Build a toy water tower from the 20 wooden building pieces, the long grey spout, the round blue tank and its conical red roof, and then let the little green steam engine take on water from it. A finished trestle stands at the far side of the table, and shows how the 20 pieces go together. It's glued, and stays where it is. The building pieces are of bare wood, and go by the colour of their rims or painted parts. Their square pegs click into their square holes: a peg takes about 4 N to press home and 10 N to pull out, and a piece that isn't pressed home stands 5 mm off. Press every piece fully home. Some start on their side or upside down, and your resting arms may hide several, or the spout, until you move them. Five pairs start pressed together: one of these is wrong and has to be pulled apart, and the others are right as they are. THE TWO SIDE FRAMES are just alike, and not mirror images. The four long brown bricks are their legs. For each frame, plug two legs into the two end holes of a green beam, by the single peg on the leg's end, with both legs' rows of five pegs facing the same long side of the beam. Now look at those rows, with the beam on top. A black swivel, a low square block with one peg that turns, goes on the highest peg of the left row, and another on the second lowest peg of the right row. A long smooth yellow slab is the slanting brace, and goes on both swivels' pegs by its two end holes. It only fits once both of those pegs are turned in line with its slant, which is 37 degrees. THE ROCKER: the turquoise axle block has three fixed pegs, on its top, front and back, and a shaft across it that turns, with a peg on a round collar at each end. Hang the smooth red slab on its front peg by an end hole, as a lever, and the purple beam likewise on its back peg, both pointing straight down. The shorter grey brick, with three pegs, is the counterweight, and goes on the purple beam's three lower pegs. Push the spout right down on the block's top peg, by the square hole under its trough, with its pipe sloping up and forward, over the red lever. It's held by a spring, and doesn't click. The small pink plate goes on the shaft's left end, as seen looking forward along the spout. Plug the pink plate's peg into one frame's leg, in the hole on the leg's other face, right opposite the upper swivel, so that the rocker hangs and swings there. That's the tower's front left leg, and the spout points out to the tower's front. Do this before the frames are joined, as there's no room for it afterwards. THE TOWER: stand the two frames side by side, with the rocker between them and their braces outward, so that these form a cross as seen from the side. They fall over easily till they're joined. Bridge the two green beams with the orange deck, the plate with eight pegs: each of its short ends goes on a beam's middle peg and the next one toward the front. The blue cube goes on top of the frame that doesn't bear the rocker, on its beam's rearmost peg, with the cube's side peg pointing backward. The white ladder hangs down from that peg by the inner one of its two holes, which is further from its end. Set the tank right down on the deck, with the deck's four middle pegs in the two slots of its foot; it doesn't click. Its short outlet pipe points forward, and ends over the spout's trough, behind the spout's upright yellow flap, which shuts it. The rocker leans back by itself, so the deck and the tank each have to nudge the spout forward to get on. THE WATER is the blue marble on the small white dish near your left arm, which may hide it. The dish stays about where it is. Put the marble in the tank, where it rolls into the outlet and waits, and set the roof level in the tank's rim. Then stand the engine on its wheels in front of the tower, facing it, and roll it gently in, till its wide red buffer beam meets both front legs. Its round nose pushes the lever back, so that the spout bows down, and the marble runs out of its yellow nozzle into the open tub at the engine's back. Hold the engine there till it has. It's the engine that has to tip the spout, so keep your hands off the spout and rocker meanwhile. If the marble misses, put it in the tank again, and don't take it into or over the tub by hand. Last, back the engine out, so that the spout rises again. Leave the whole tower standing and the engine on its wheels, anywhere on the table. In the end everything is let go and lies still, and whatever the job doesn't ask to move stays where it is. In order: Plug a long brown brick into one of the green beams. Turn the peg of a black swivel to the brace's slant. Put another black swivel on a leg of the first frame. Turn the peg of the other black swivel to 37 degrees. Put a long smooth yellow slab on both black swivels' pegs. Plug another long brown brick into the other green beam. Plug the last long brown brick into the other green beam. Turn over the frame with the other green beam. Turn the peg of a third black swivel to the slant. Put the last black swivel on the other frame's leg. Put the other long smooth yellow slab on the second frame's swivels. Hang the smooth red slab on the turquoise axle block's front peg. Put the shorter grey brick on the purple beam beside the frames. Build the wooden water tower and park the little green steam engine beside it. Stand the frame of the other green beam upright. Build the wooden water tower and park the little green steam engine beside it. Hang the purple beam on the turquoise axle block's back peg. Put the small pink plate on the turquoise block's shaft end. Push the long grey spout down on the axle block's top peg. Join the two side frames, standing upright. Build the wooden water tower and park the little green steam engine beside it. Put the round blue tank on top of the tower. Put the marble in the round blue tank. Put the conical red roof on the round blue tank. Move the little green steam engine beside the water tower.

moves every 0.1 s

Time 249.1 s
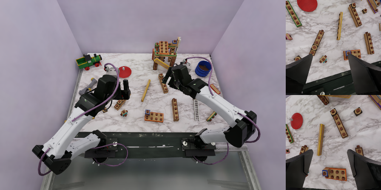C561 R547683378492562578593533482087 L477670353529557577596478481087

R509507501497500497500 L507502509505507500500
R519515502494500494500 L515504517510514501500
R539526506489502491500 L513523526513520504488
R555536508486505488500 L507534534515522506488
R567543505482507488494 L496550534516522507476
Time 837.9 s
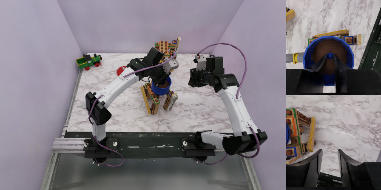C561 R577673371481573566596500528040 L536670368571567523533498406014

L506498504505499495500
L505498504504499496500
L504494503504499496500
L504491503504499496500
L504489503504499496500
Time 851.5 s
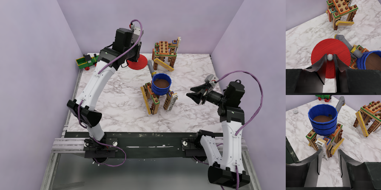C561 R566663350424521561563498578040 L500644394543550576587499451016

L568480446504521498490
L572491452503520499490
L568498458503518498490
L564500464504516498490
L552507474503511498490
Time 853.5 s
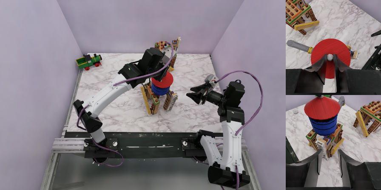C561 R566663350424521561563498578040 L534650369565548558567500425016

L500503500
L500503500
L500503500
L500503500
L500503500
L500503500
L500503500
L500503500
L500503500
L500503500
L500503500
L500503500
L500503500
L500503501
L501503501500501500490
L501505501
L501507501
L501504501
L502498501502501497490
L500497500502501497490
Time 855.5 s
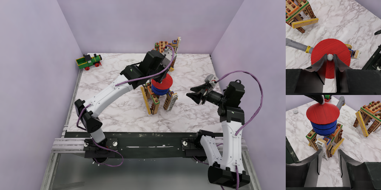C561 R566663350424521561563498578040 L534654369565550557566500425016

L499499499
L499500499
L499502499
hold
hold
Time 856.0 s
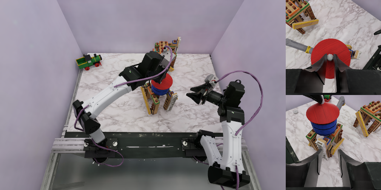C561 R566663350424521561563498578040 L534654369566548558566500425016

L500502500
L500502500
L500502500
L500502499
L500502499
L500502499
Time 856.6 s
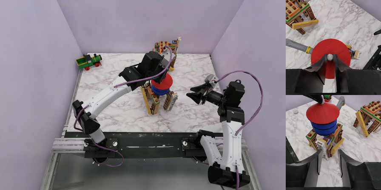C561 R566663350424521561563498578040 L534654369566548558566499425016

L500502499
L500502499
L500502499
L500502499
L500502499
L500502499
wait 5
L500502500499500501534
L500501500499500501534
L500501500500500501531
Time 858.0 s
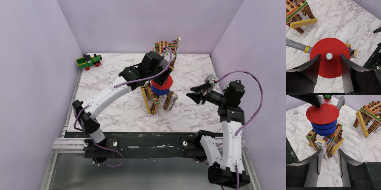C561 R566663350424521561563498578040 L534655368566549556565499424047

L500498502
L501497503
L501496503
L501497503
L500496503
L500496503
L500496503
L501496502
L501497502
L501496502
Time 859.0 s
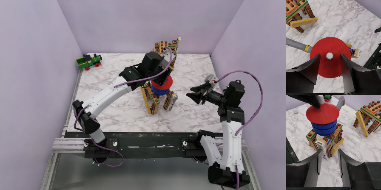C561 R566663350424521561563498578040 L534655368566550557566499425048

L501496502
L501496501
L501496500
L500497500
L500497500
L500497500
L500498500
L500498500
L500498500
hold
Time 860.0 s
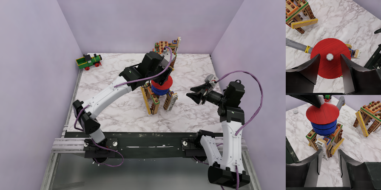C561 R566663350424521561563498578040 L534655369566549557566499425048

hold
hold
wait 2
L496493496499500501500
L492485493498501502500
L485477496499499501500
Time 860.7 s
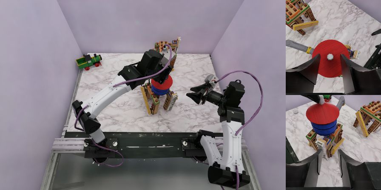C561 R566663350424521561563498578040 L534650368567546558566499425048

L478478500499498501500
L462488510499495501500
L447493520499491501500
L429494525500487500500
L419492522501486499500
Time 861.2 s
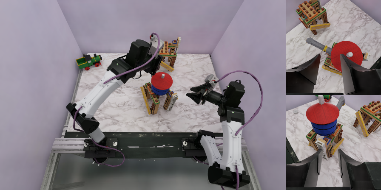C561 R566663350424521561563498578040 L518642378559544568575500434048

L413495515501486499507
L414498513502486498507
L415501508502485498508
L417502506503485498500
L418499507506483498500
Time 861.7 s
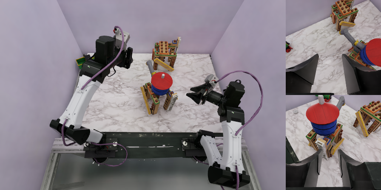C561 R566663350424521561563498578040 L481639386540538583590501456057

L417498508509481498500
L420503519509479499505
L423508530509478499505
L432516545508478499506
L438525555507479500500
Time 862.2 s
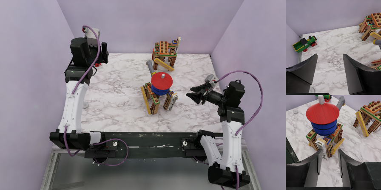C561 R566663350424521561563498578040 L449638395512527595599503487063

L445535565506480500505
L446540569505480499500
L449545568506480498505
L452544565507481498500
L455548561508481497500
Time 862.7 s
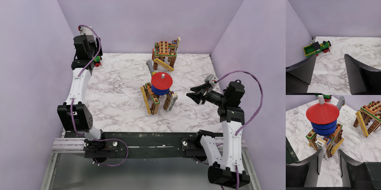C561 R566663350424521561563498578040 L430655422489524597599505510069

L455552557508481497500
L454558551508480497505
L452564544508480497505
L453569535507481497506
L455572528506481497500
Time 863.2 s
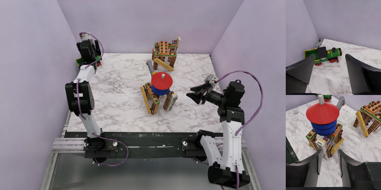C561 R566663350424521561563498578040 L415680442469519593595503531075

L461568518505484497500
L466562511504486497500
L474549504503489497500
L479539500502491497500
L487525496501494498500
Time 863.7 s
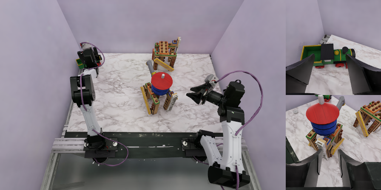C561 R566663350424521561563498578040 L405700448457517589590502543076

L492517495501496498500
L495513493500497498500
L495513493499498498500
L496517492498498497500
L497518492497498497500
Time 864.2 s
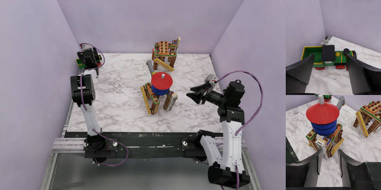C561 R566663350424521561563498578040 L404700447456515588589501545076

L497516493497498497500
L497509496
L498505498
L499504499
L500504499
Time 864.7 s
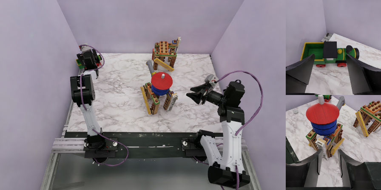C561 R566663350424521561563498578040 L403702446454517587589499547076

L501503500
L501503500
L501503500
L501502500
L501502500
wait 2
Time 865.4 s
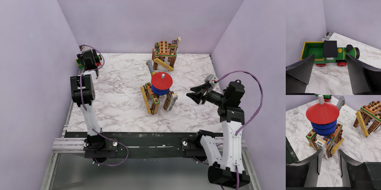C561 R566663350424521561563498578040 L403703446454518587589500547076

hold
hold
L497507507
L493516513501499501500
L491519517
L490511519503499501500
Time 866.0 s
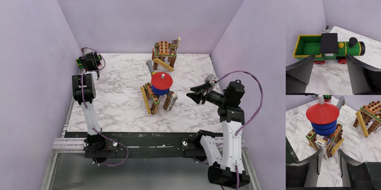C561 R566663350424521561563498578040 L403713448454522586588502547076

L491490516506499501500
L494491510504499500500
L496491507503500500500
L497491506
L497492506503501500500
